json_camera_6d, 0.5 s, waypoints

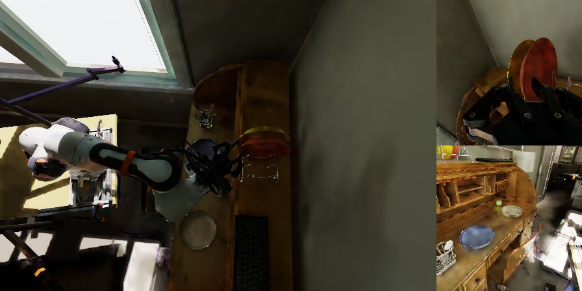R 80 7 717, 71 -62 33, 63 77 11, 38. Camera 1270, 0 -28 -96
{"arm": {"position": [0.080, 0.007, 0.717], "rotation": [0.326, -0.126, -0.937, 0.626, 0.772, 0.113], "gripper": 0.038}}

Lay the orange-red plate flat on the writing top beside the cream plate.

{"arm": {"position": [0.098, 0.001, 0.719], "rotation": [0.326, -0.112, -0.939, 0.623, 0.772, 0.124], "gripper": 0.038}}
